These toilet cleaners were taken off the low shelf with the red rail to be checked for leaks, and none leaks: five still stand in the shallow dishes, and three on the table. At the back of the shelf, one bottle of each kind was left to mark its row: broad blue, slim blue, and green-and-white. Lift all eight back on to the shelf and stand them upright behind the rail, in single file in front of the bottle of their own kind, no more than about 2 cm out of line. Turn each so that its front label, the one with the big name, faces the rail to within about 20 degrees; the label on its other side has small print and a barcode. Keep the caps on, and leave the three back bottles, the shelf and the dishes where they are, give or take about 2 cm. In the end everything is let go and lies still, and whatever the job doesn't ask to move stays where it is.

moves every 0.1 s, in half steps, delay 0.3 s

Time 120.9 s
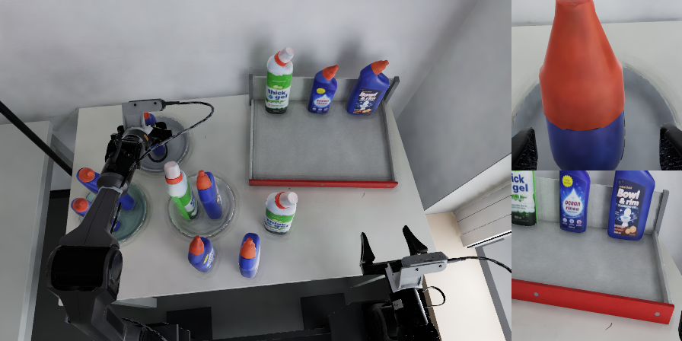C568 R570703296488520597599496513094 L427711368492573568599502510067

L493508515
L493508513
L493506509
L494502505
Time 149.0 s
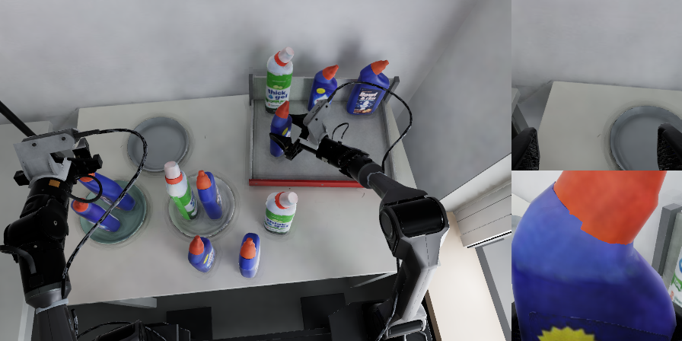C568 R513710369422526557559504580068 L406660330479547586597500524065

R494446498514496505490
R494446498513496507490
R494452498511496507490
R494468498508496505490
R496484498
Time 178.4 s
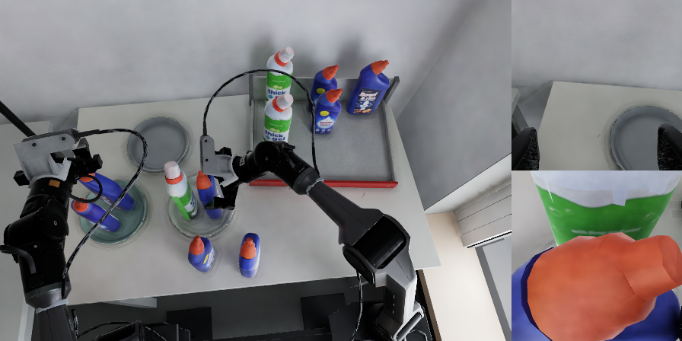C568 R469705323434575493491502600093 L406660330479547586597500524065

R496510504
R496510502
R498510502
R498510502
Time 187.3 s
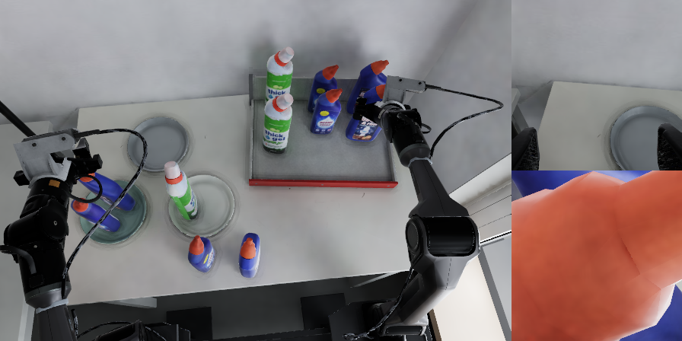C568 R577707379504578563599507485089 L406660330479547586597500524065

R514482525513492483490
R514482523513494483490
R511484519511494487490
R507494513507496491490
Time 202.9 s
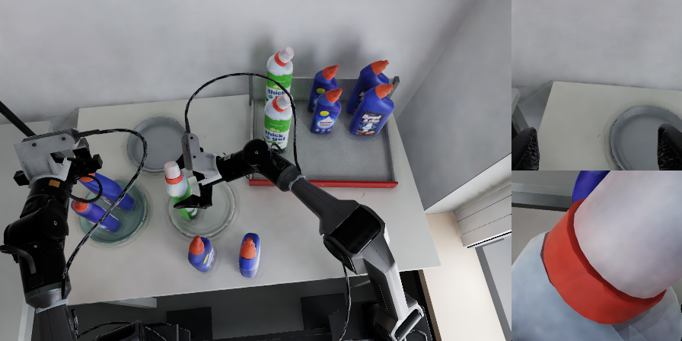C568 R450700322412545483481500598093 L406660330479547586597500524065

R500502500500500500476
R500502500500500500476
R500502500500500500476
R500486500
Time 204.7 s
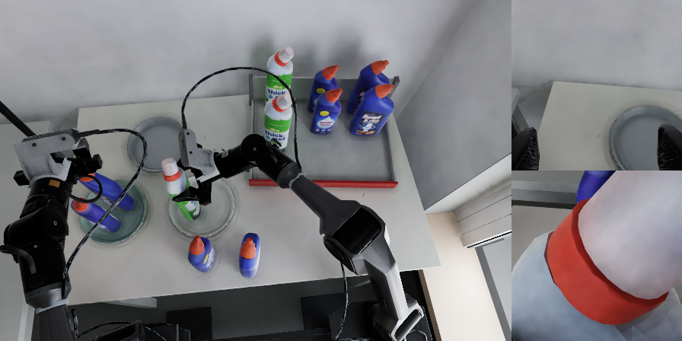C568 R450696321414548481480503598067 L406660330479547586597500524065

R498496502
R500506504
R500506504
R500506504
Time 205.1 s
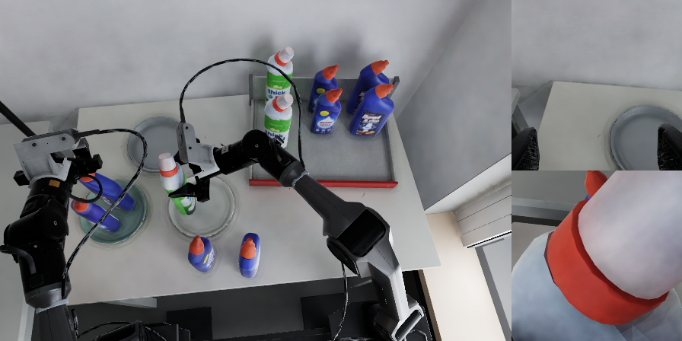C568 R450688321413545482480499598067 L406660330479547586597500524065

R500506504
R500506504
R509496511500510500490
R518484520500520500490
R530466530500534500490
R539446541500544502490
R542438546502550502490
R544442548504550500490
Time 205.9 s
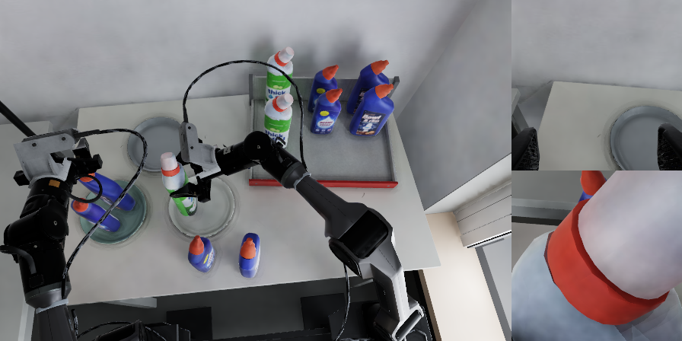C568 R451688322412545486485502599067 L406660330479547586597500524066

R544452546504552500490
R544460546504552498490
R542466546506552498490
R540468545508552499490
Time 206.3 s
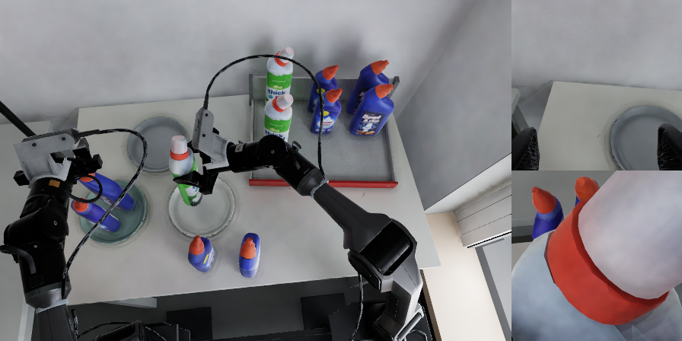C568 R456680327410544504506503600067 L406660330479547586597500524066

R537474543510550499490
R535476543512548499490
R535478543514544497490
R534476545518542499490
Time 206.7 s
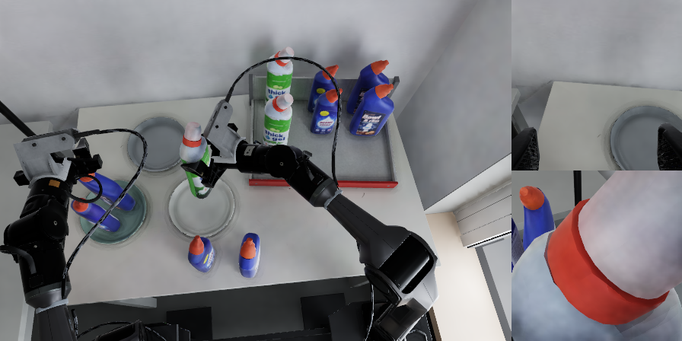C568 R464675332415546527534507594067 L406660330479547586597500524066

R536474547522538500490
R536468549526536502490
R538464551530534504490
R540458553534532505490
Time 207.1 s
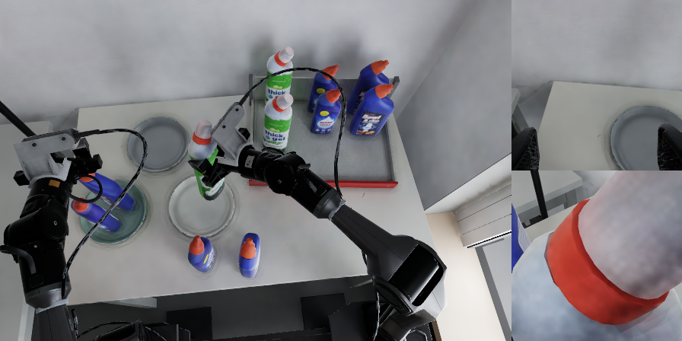C568 R469676334425552541553510584067 L406660330479547586597500524066

R542456554536528507490
R542452552538524507490
R542452552538522507490
R542450554538520505490
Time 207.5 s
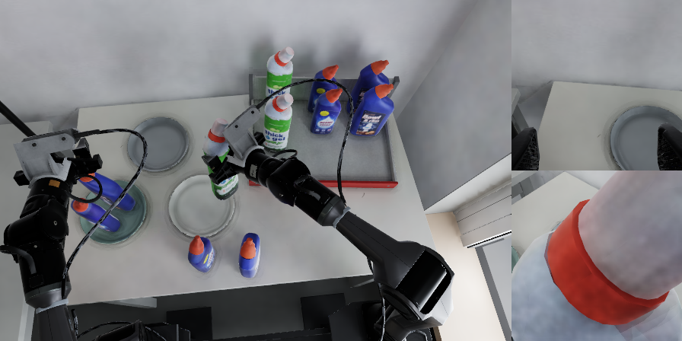C568 R477680337436556552568510572067 L406660330479547586597500524066

R538450551538518503490
R530452545538516501490
R523458538534514499490
R517464534532514497490
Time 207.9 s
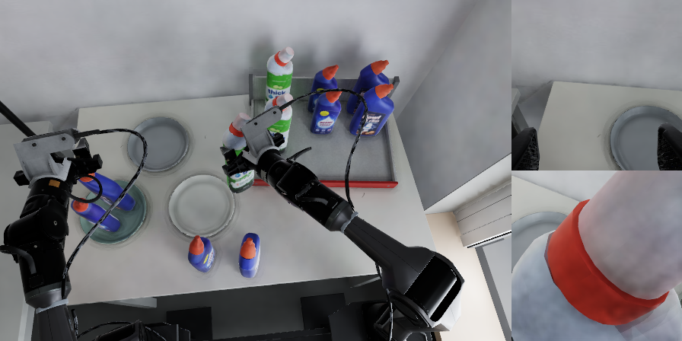C568 R488681342448556564581509557067 L406660330479547586597500524066

R514470529531516494490
R512476525529520490490
R514482523527524488490
R520490526525526486490
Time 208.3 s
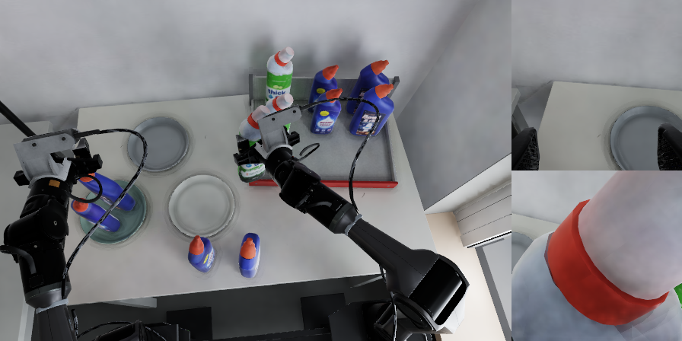C568 R497680347461553575591510540067 L406660330479547586597500524066

R526500530524526482490
R529506532524524478490
R523502532524516476490
R519496532524510474490
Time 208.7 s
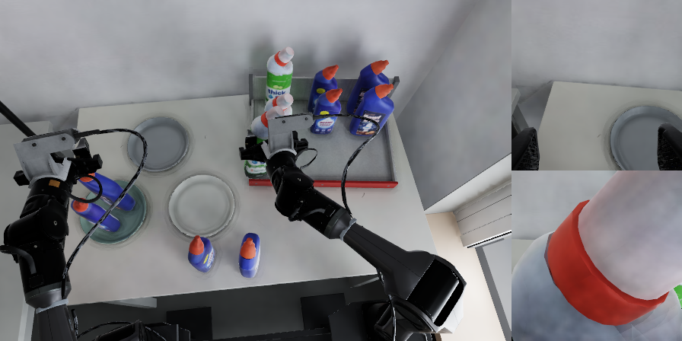C568 R502680348476552582597512521067 L406660330479547586597500524066

R514490529524504474490
R512486529524500472490
R510484531526498472490
R508482531527498470490
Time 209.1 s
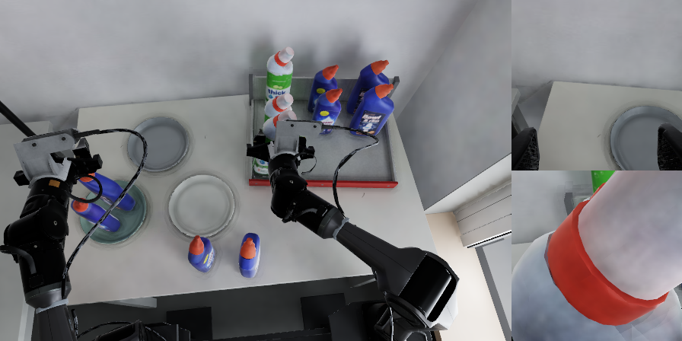C568 R509685349491554584599513502067 L406660330479547586597500524066

R506482531527496470490
R508482531525496470490
R507482533525496470490
R503478532527494470490
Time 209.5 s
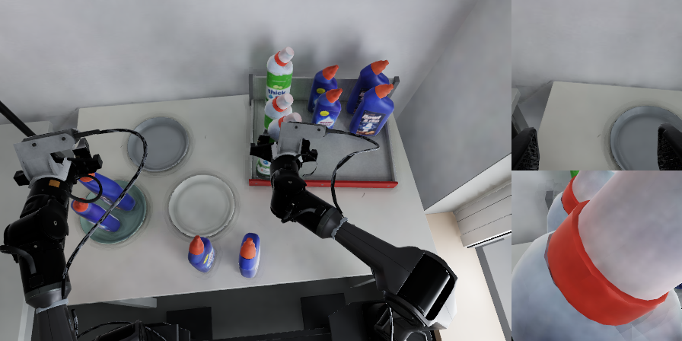C568 R512687349498554584599514494067 L406660330479547586597500524066

R499476532527492470490
R499472532527490468490
R498470530527488468490
R496470530527488468490
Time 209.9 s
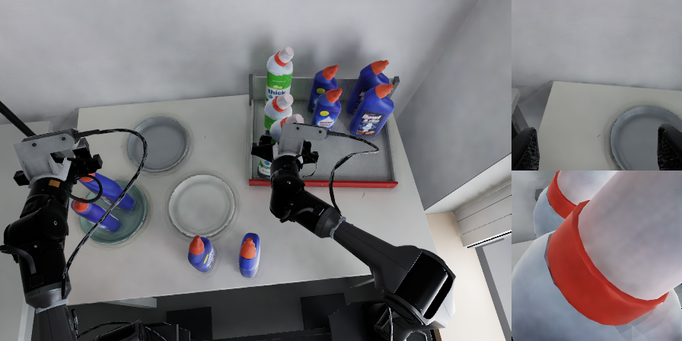C568 R513688349500555584599514491067 L406660330479547586597500524066

R496470530527488468490
R498470528525488470490
R498466524524488474490
R498462520522490478490
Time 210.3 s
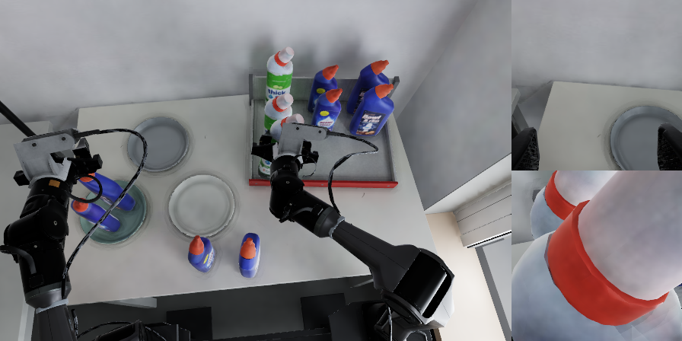C568 R513689350501554584599512491067 L406660330479547586597500524066

R499462518520490482490
R499466516517492485490
R499472512515494487490
R497476510511494491490
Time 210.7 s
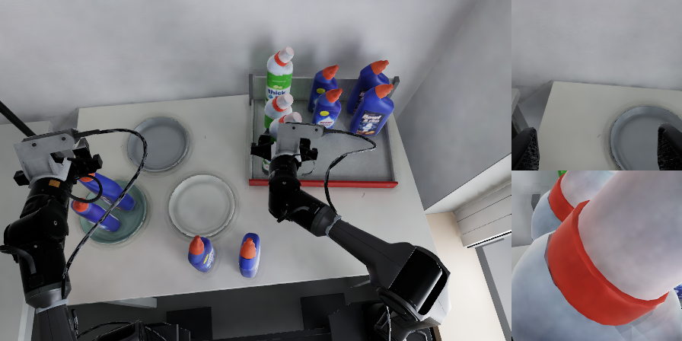C568 R513689352502551586600507493067 L406660330479547586597500524066

R499484508508496495490
R500490504
R500494502
hold
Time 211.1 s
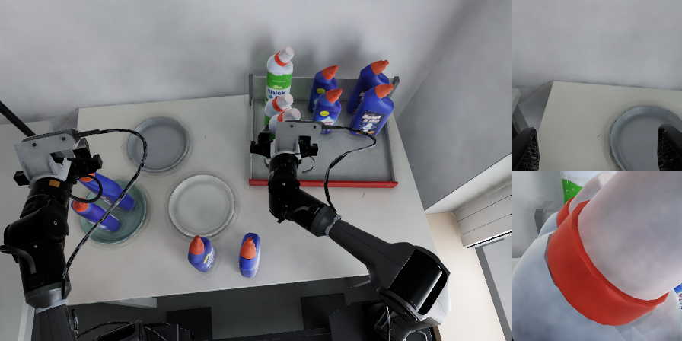C568 R513686353502546589600502496067 L406660330479547586597500524066

hold
hold
R502514498
R502528500
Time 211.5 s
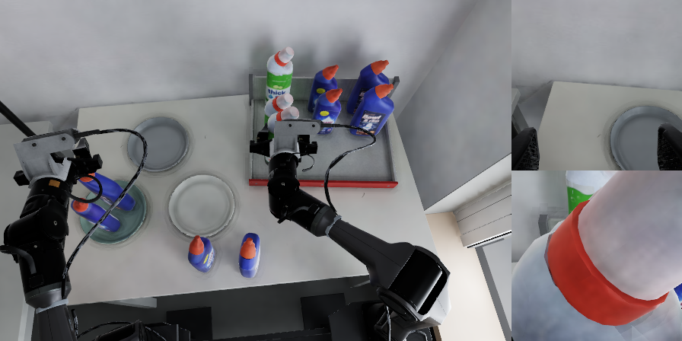C568 R513685354501545589600501498067 L406660330479547586597500524066

R502540500
R500544502498502498490
R500544502
R502534500
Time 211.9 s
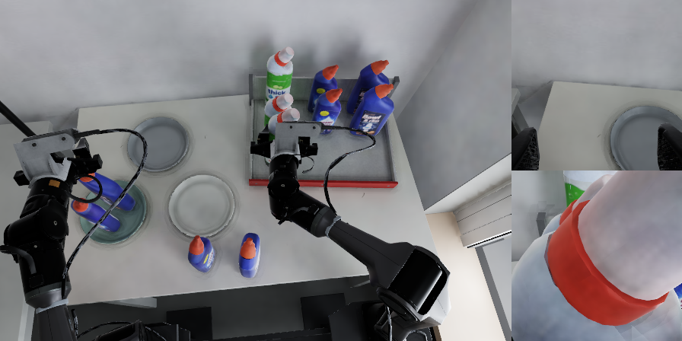C568 R513686353502545589600502497067 L406660330479547586597500524066

R504526500
R506522498
R506520498
R508520499
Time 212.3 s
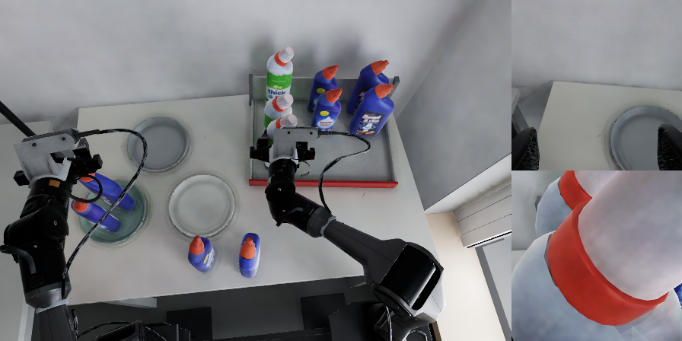C568 R512693354501545589600501498067 L406660330479547586597500524066

R508520499
R510520499
R512516499
R512510501500506498490
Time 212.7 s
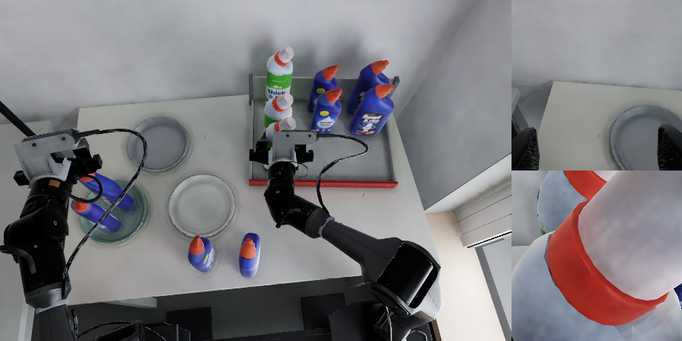C568 R512696353500545589600502499067 L406660330479547586597500524066

R514508499498506498490
R514508499498506498490
R514508499498506498490
R512508499498506498490
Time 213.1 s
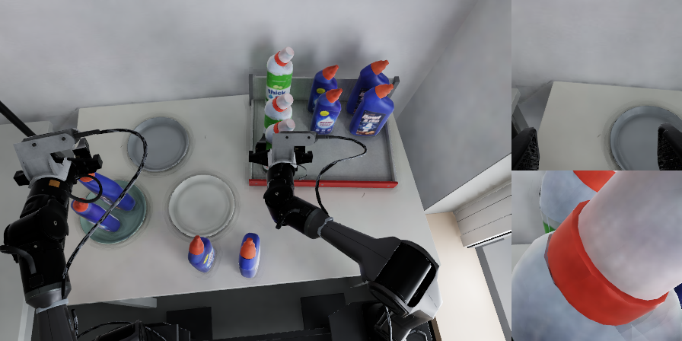C568 R511697353499545589600502500067 L406660330479547586597500524066

R512508499498506498490
R512508499498506498490
R512508499498506498490
R510506499
R508506499
R506506498
R504506500
R502506500
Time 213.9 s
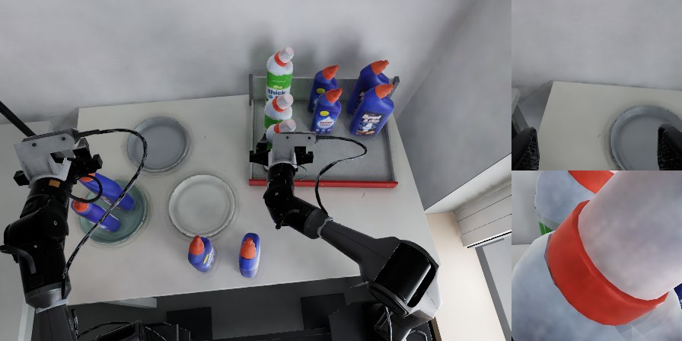C568 R512697353501545589600502498067 L406660330479547586597500524066

R502506500
R502506500
R502504500
R502504500
R502504500
R500504500
R500504500
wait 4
R500502500500500500527
R500502500500500500527
R500504500500500500521
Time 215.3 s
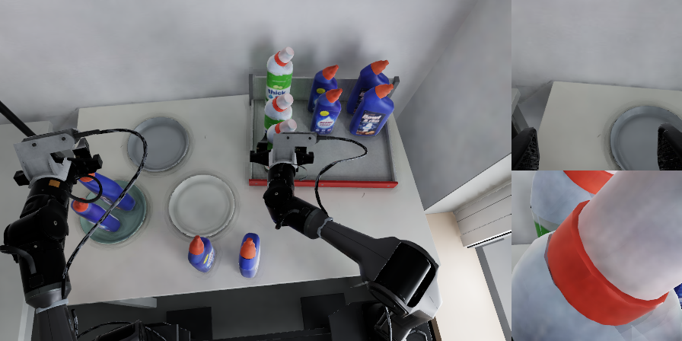C568 R513697353502545589600501497067 L406660330479547586597500524066

R496504500
R494504500
R494504500
R494504500
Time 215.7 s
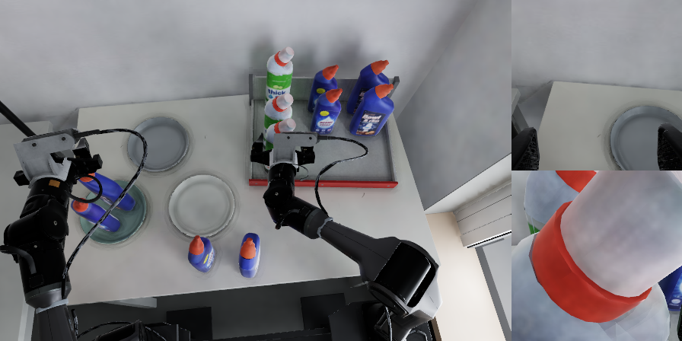C568 R513697353503544590600500496093 L406660330479547586597500524066

R493500481
R493496465
R495490439496496500500
R495480419496496500500
R498480426496496500500
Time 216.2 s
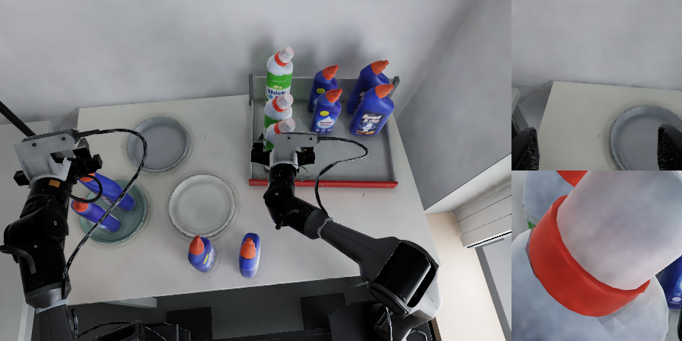C568 R513698353503545589600500496093 L406660330479547586597500524066

R500482422489486493500
R499484418481476486500
R499490440483480489500
R493494441483474489500
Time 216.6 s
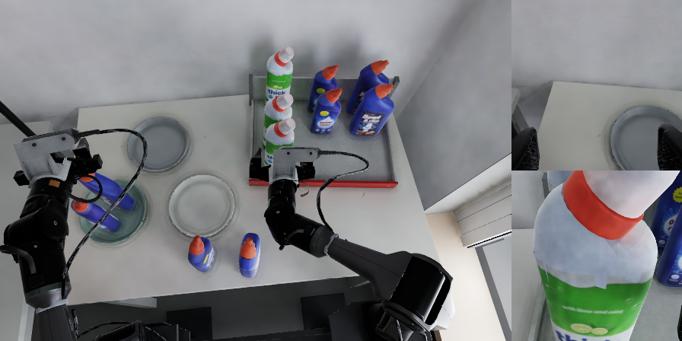C568 R512696343500546589600501499093 L406660330479547586597500524066

R487498437479466488500
R486498425477458488500
R481500418477452490500
R479502416479450492500
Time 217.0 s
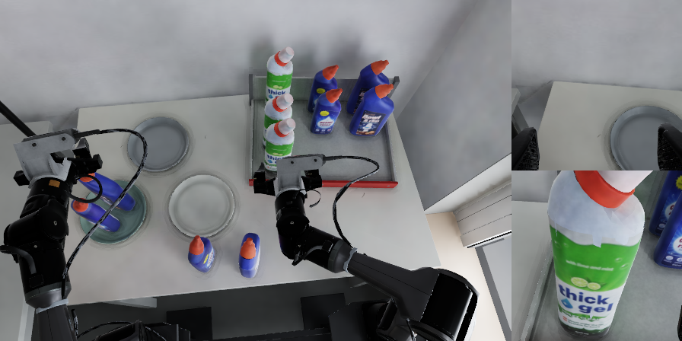C568 R514692332494555584599496510093 L406660330479547586597500524066

R477504414480448494500
R475504414482446499500
R473504416484444501500
R469504417486442503500
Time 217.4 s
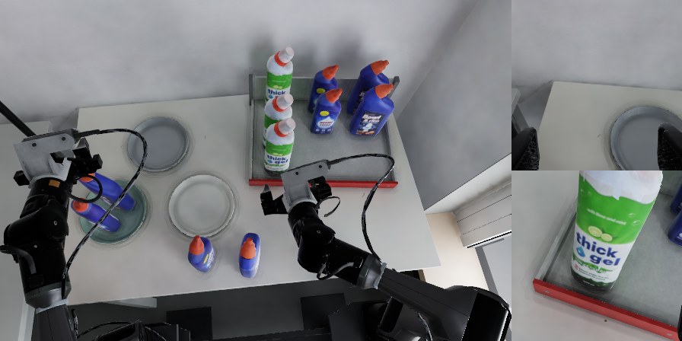C568 R515690320483565574595492530093 L406660330479547586597500524066

R464504419490442505500
R462506421492442505500
R460508425493442507500
R456510426493442509500
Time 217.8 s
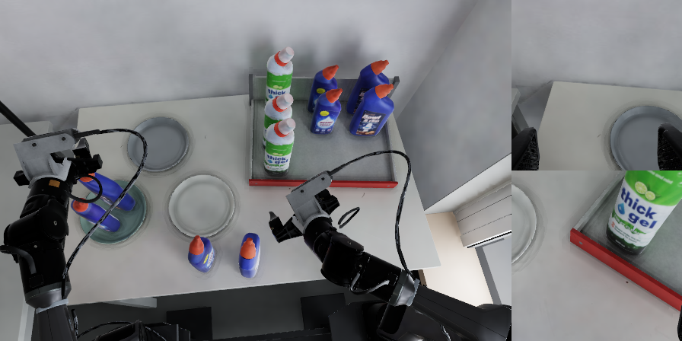C568 R517690307468573561584493553093 L406660330479547586597500524066

R452510428495446512500
R454504450497462514500
R453502456499466516500
R453500460499468518500
